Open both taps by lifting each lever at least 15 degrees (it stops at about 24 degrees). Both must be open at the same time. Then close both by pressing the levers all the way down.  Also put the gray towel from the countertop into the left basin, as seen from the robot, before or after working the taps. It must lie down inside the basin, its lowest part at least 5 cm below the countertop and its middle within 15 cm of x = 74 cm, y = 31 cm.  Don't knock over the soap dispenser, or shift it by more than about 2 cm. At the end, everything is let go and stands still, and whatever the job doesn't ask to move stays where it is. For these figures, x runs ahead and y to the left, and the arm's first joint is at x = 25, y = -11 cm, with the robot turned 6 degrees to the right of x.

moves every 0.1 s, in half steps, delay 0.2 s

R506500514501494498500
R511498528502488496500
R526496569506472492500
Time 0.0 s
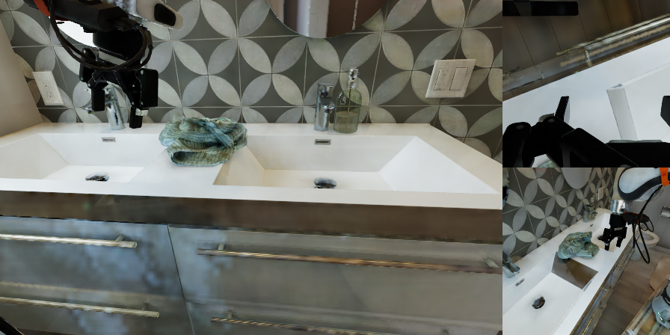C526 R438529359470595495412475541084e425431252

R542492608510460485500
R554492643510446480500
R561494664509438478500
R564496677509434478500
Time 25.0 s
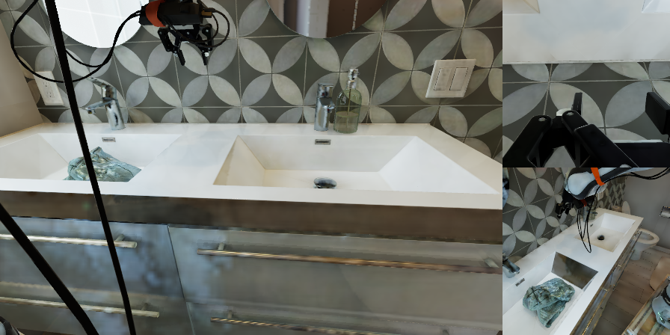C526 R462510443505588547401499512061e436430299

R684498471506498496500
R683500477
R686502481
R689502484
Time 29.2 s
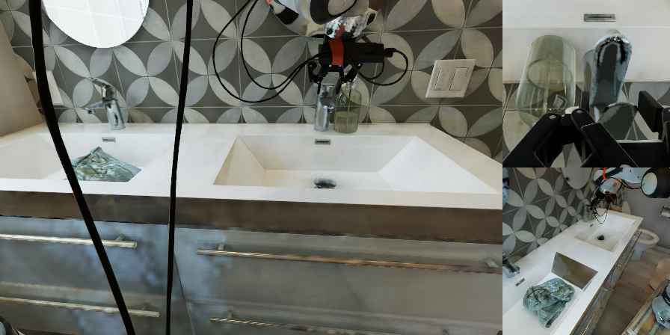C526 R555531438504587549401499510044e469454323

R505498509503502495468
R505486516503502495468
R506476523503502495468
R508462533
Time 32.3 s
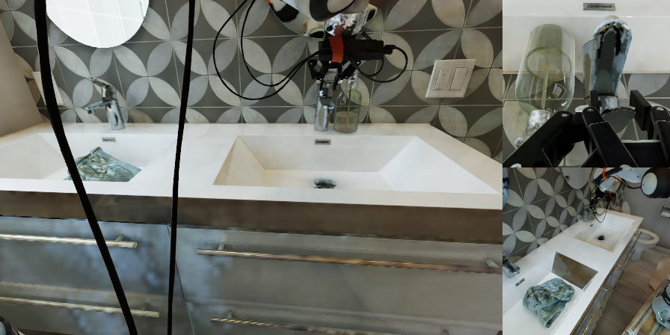C526 R555529439504586551400499510032e469454324

R503552477
R502558474
R502558474496504496490
R502558474496502496490
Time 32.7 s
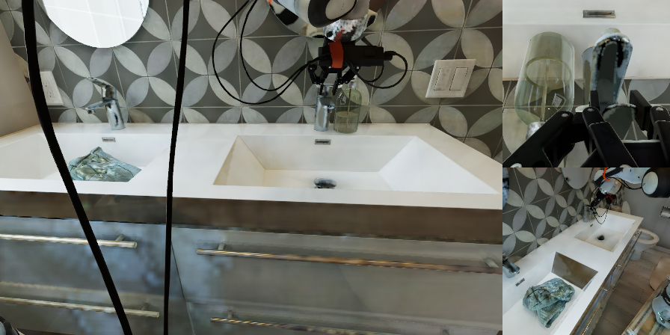C526 R555531438504586551401498510032e469454323

R502558474495502497490
R502558474495502497490
R502558474495502497490
R502558474495502497490
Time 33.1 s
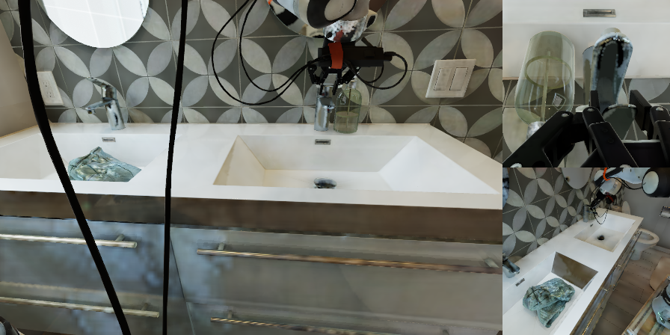C526 R555531438504585552401498510032e469453323

R502558474495502497490
R502558474495502497490
R502548479495502497529
R502540483495502497529
R503524490495502497529
R505494503496502496521
R504464500498502495513
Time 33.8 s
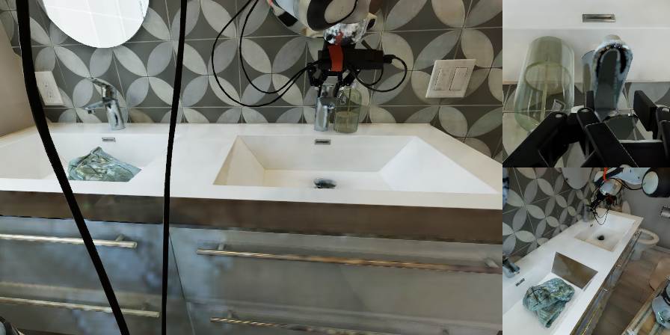C526 R555534437503586551401498510044e469454323

R504446493498502495500
R495418469496502496500
R489392445495502497500
R465388440494504499500
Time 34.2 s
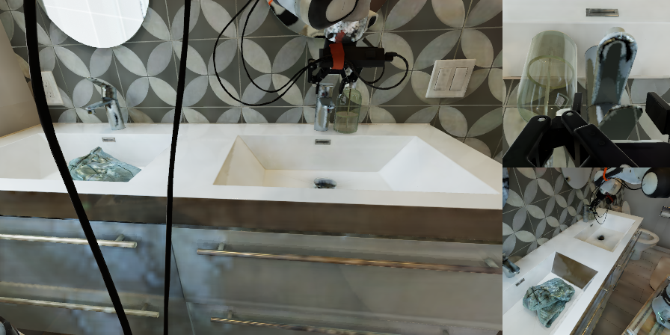C526 R556531439504585552400499510061e469453323

R442394442493504501500
R393430460492506503495
R352466478490506502495
R318490494488504501493
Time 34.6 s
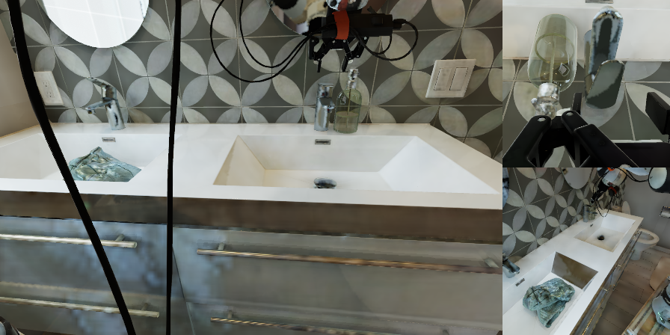C526 R554515435505585553400500509061e465447318

R302500503490506497500
R301500504493506496493
R305496502496508496500
R309494499496508496494
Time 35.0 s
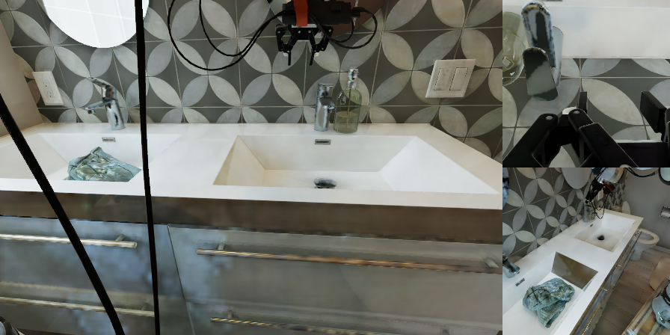C526 R530511438502587549400498508052e456440313

R314492497498508495500
R316490498498506495493
R317490501498506495500
R318490503498506495494
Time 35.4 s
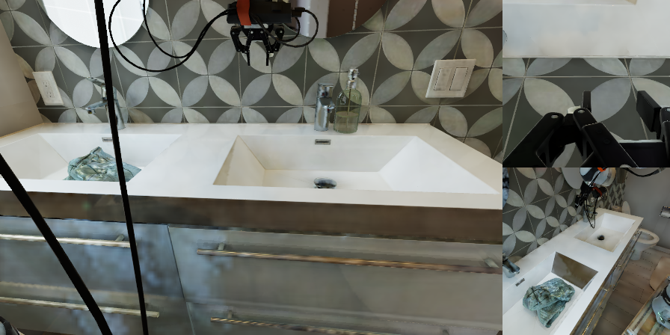C526 R501510443502588547400498509045e446435308

R320490507500506496500
R321490510500506496494
R323490510500506496500
R324490513501506494493
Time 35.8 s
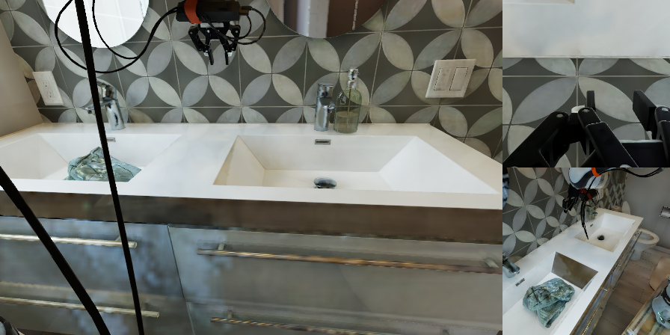C526 R473509447502589545400498509039e440433305

R324490513501506494500
R323490515502506496494
R325486520502506496500
R327486524500504496494
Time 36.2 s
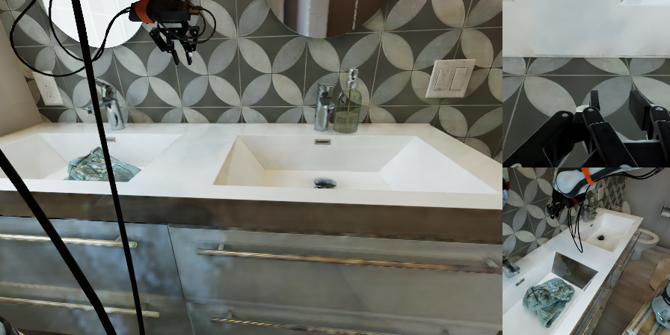C526 R446508451503590544400499509031e435433305

R327488528497504496500
R327492535497506496494
R326492541497506496500
R325494543499506497494
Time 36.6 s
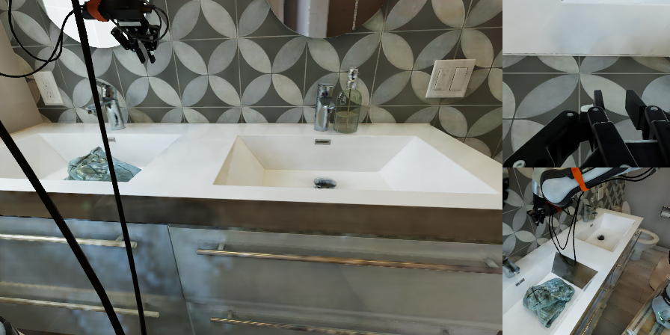C526 R418506453503590544400499509024e430434308

R323494546499506497500
R336496544500506496494
R346498544500506496500
R380514539500506496500
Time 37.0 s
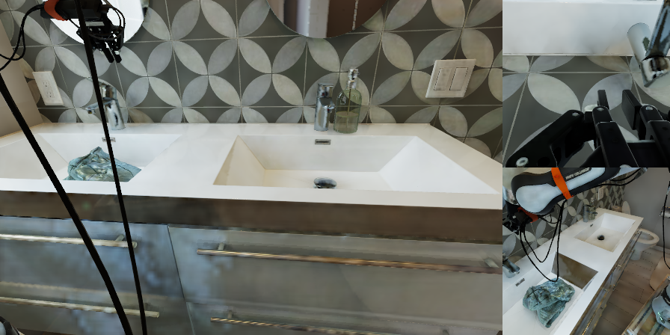C526 R391505458502591542400498509017e424438316

R412528534500506496500
R451550527502506496500
R477562520503504495500
R491558505504504496500
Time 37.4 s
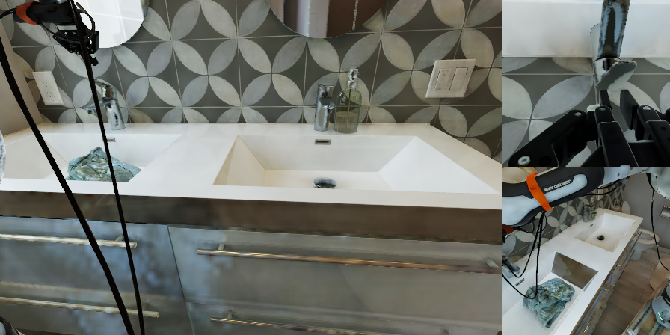C526 R373508461502591541400498509014e418444324

R491546496506504496500
R491536482508504497500
R493530470508502497500
R494530462506502496500
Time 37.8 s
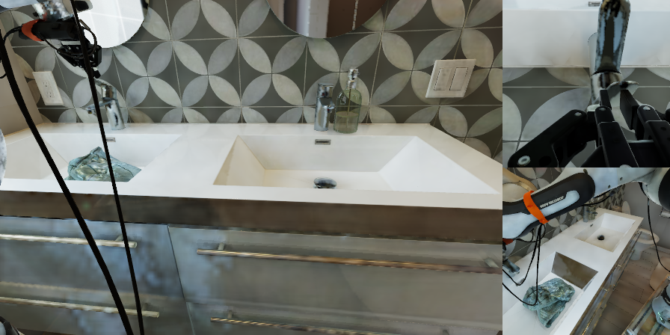C526 R372517463504592539401499510014e417447327

R497532452506502496500
R498528454506502496500
R498524459506502496500
R500522464506502496500
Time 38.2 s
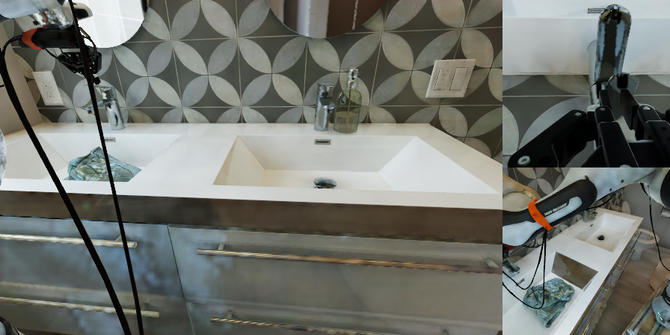C526 R371522461504592540401499511014e417446326

R501520467506502496500
R503522468506502496500
R503530466
R504536464
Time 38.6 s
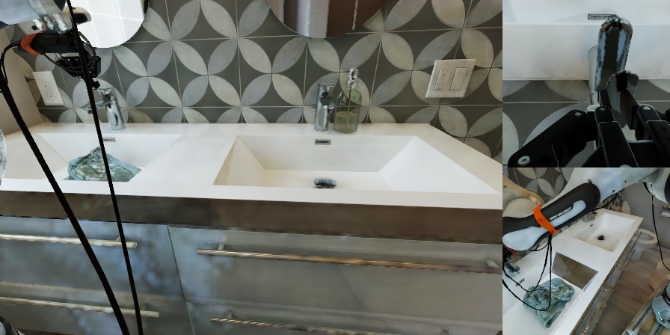C526 R371524459503591541401499511014e417445325

R503544462
R504550460
R505556458
R506562456497502496500
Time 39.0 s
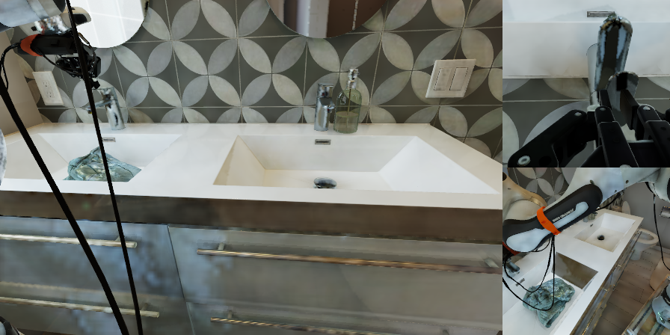C526 R371524459503590543401498510014e418444324

R507568454496502496500
R507568454494502495500
R507568454494502495500
R507568454494504495500
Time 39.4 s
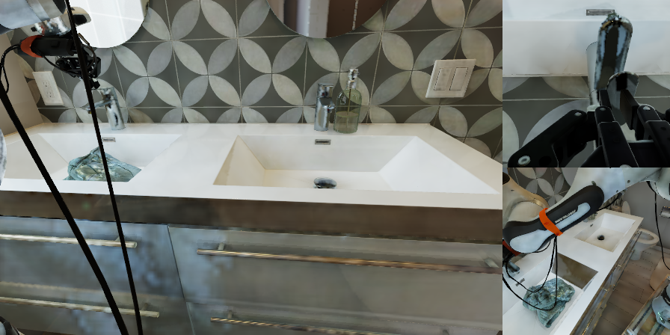C526 R371524459502589545401497510014e418444324

R507568454494504495500
R506568456492502494500
R506568456492502494500
R506568456492502494500
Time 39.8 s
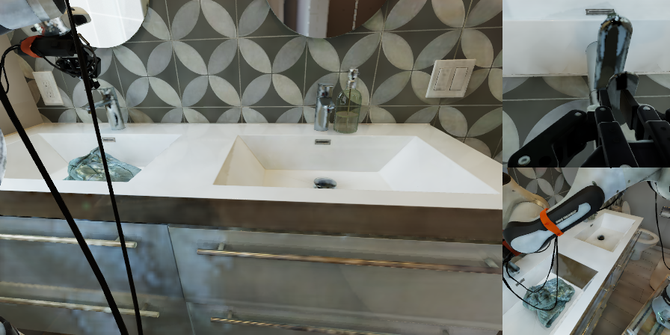C526 R371524459502589545401497510014e418444323

R506568456492502494500
R504552455492502494500
R502538456492502494500
R497502456492502494500
R493464456492502494500
R486442433492502494530
R477422415496502496530
R473424397499500497540
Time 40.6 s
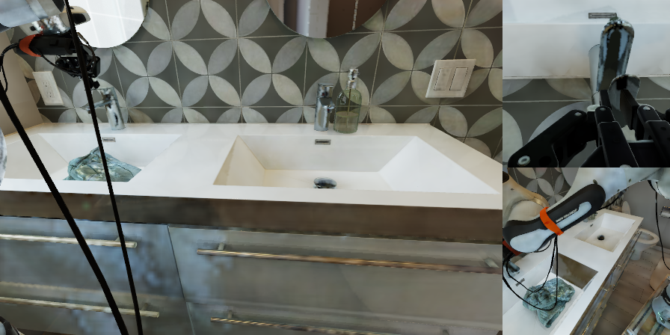C526 R372523457504590543401499511015e418443322

R476438381499500497540
R485462390498502499540
R494478403498504499540
R500492428498504499533
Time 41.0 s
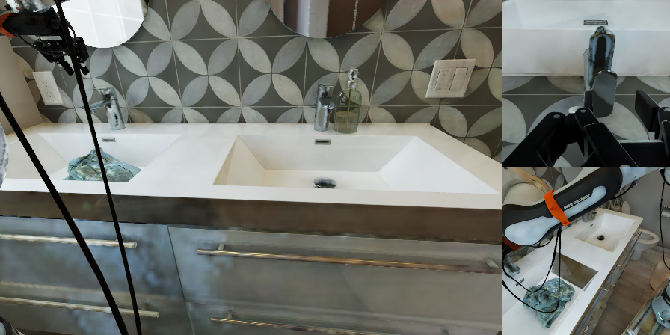C526 R368512448504590543400500510047e418438315

R502500447500504500525
R500502460500504500516
R498502468500504500508
R496500471
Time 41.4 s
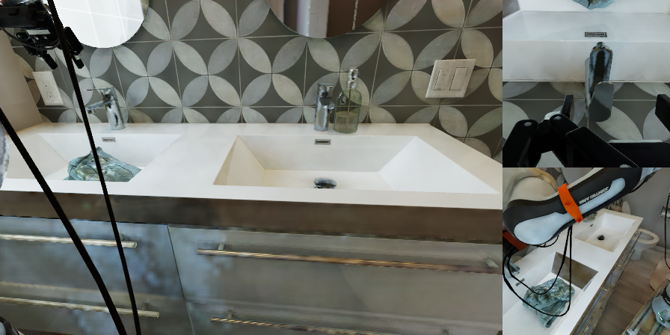C526 R368510442505591542401501510081e419435309

R495498473
R495498473
R495498473
R495498473
R495498473
R496498476
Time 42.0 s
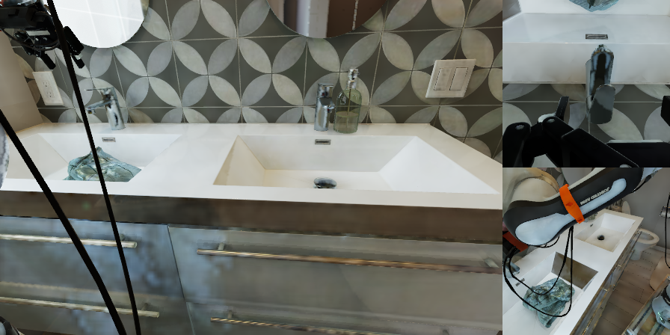C526 R368511441505591542401501510085e419435309

R497496483
R500496491
hold
hold
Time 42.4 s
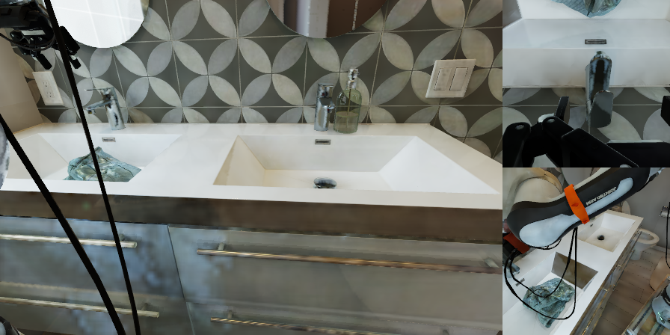C526 R367511438505591542401500512085e420434307

hold
hold
hold
hold
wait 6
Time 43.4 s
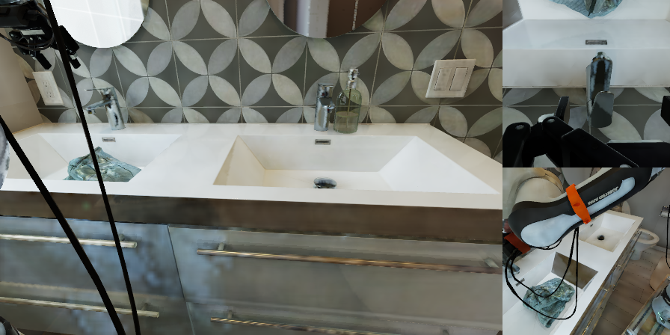C526 R367510438506591542401501512085e420434306

hold
hold
hold
hold
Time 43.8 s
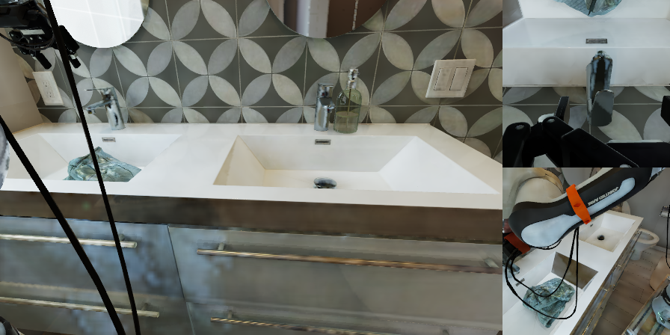C526 R367510438506591542401501512085e420434306

done
